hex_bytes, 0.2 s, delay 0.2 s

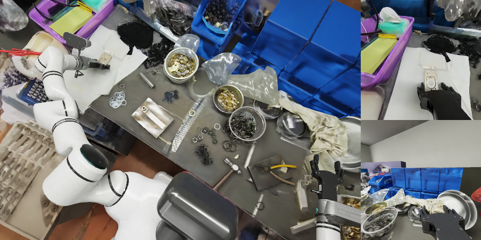R 491 740 56, 32 26 91, 95 -3 -32, 64. L -373 912 526, 19 86 47, 91 2 -40, 64. Camera 933, 0 96 27, 100 0 0

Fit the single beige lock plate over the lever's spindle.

8008008008008008000007FE805803800800800000
